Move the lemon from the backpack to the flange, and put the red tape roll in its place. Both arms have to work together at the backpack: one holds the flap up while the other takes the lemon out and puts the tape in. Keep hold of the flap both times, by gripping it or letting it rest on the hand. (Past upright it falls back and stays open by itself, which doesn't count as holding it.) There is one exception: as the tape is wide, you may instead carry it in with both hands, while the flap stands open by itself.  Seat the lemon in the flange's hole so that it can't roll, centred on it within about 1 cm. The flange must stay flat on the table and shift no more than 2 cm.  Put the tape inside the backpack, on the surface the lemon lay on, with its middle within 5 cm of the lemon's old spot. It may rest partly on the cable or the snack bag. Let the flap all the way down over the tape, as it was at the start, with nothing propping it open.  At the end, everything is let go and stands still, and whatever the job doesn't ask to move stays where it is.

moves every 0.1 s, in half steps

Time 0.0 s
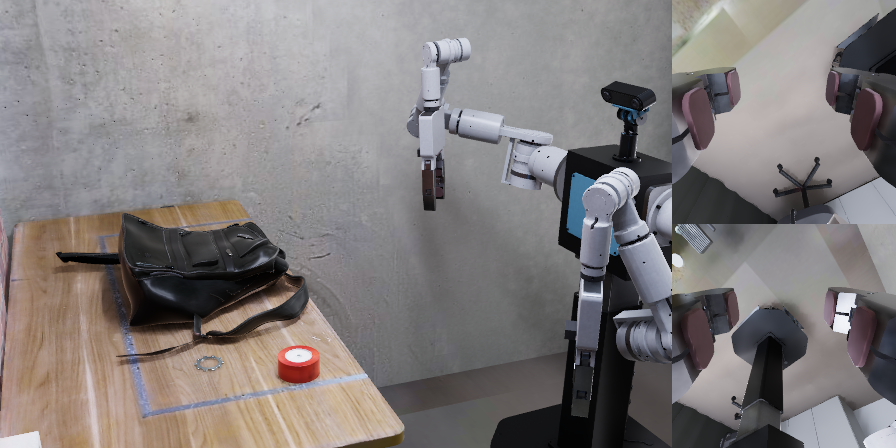C520 R573691828507600499538499593101e567643882 L628730619503600506532494595102e666688603 E501525

E570597
R502496496 L497496501 E570597
R502496497 L497496501 E525551
E502511
hold
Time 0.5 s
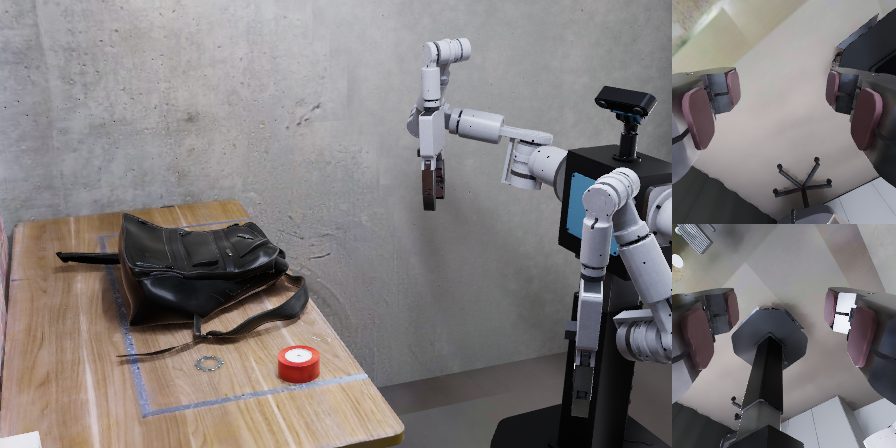C520 R573691828507600499538499593101e567643882 L628730619503600506532494595102e666687602 E514542

hold
L500470500
L500442500
L497424500e503418475
L497416500e512404467
L500424493
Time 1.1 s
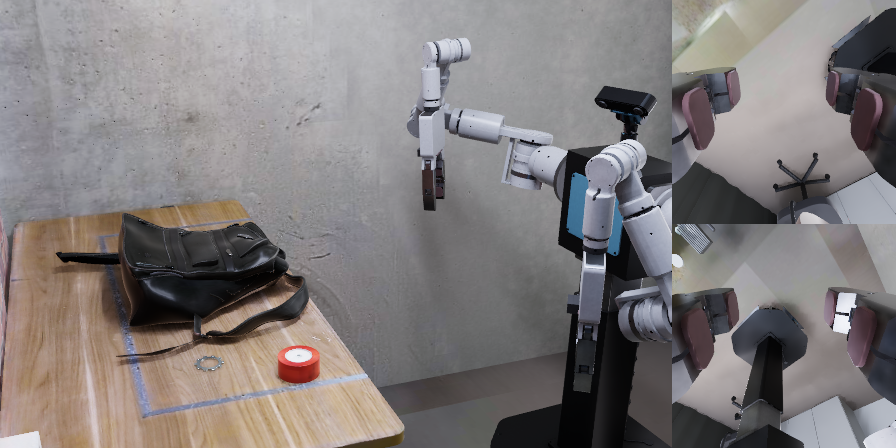C520 R573691828507600499538499593101e567643882 L628714619503600506532493595102e665673599 E514542

L500436497
L500466500e508460489
L498492499e512482487
L501500496
hold
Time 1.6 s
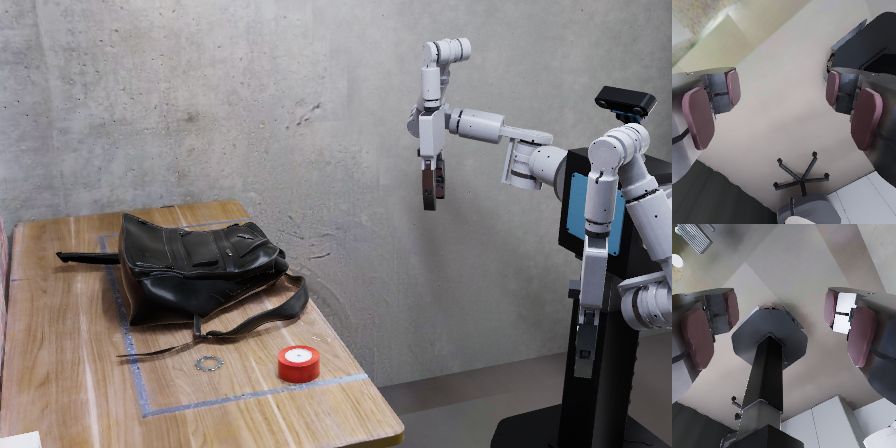C520 R573691828507600499538499593101e567642882 L627707619503600506532494595102e666664598 E514542

hold
R500486500e500486500 L500486500e500486500
R500472500e500472500 L500472500e500472500
R500466500e500466500 L500464500e500464500
R500466500e500466500 L500464500e500464500
R500466500e500466500 L500466500e500466500
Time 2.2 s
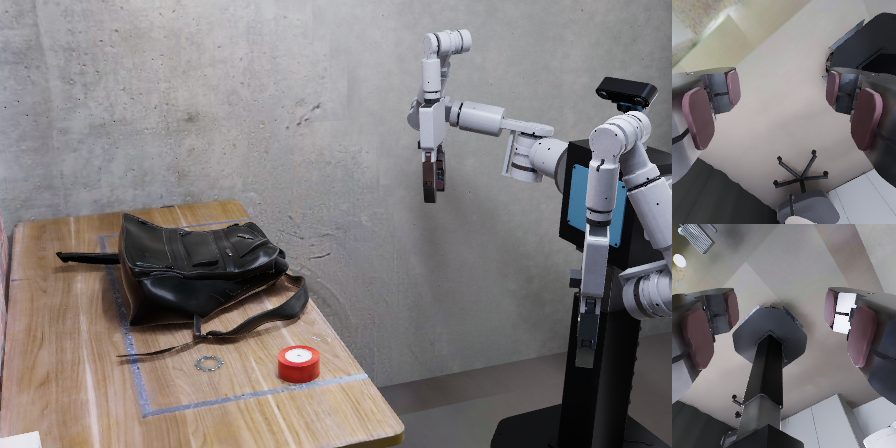C520 R573684828507600499538499593101e567636882 L627700619503600506532494595102e666658598 E514542

R500464500e500464500 L500466500e500466500
R500464500e500464500 L500464500e500464500
R500464500e500464500 L500464500e500464500
R500466500e500466500 L500464500e500466500
R500466500e500466500 L500464500e500464500
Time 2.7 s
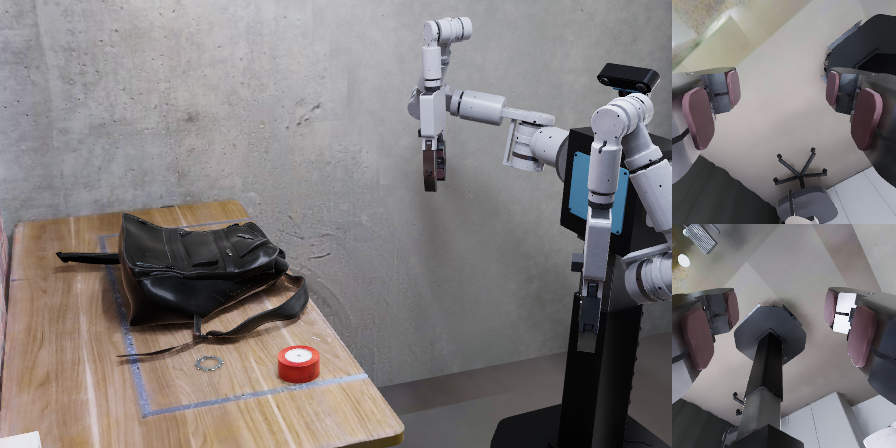C520 R573675828507600499538499593101e567627882 L627691619503600506532494595102e666649598 E514542

R500466500e500464500 L500466500e500466500
R500464500e500464500 L500466500e500466500
R500464500e500464500 L500464500e500464500
R500464500e500466500 L500464500e500464500
R500464500e500466500 L500464500e500464500
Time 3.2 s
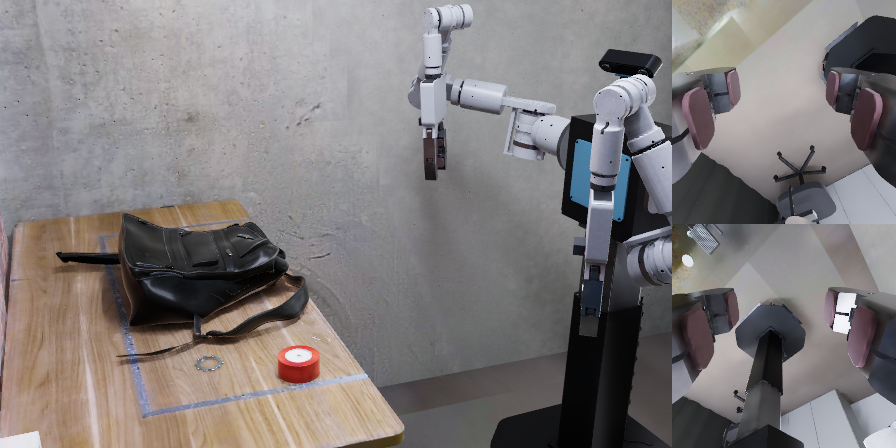C520 R573667828507600499538499593101e567619882 L627683619503600506532494595102e666640598 E514542

R500466500e500466500 L500466500e500466500
R500466500e500466500 L500466500e500466500
R500466500e500464500 L500464500e500464500
R500464500e500464500 L500464500e500464500
R500464500e500464500 L500466500e500466500
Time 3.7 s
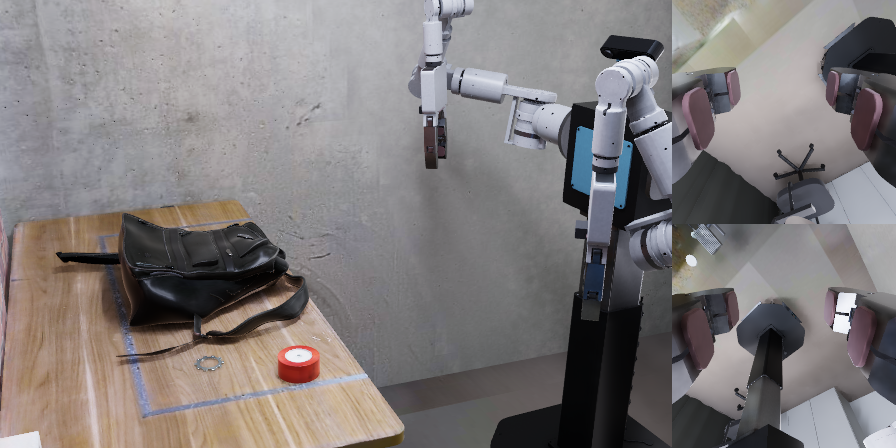C520 R573658828507600499538499593101e567610882 L627674619503600506532494595102e666632598 E514542

R500466500e500464500 L500466500e500466500
R500466500e500466500 L500464500e500464500
R500464500e500464500 L500464500e500464500
R500464500e500464500 L500464500e500464500
R500464500e500464500 L500464500e500464500
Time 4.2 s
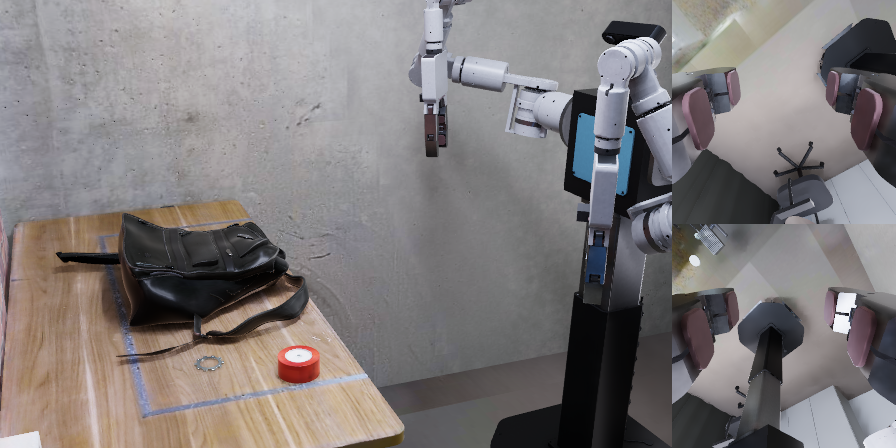C520 R573649828507600499538499593101e567601882 L627665619503600506532494595102e666623598 E514542

R500466500e500466500 L500466500e500466500
R500466500e500466500 L500466500e500466500
R500464500e500466500 L500464500e500464500
R500464500e500464500 L500464500e500464500
R500466500e500466500 L500466500e500466500
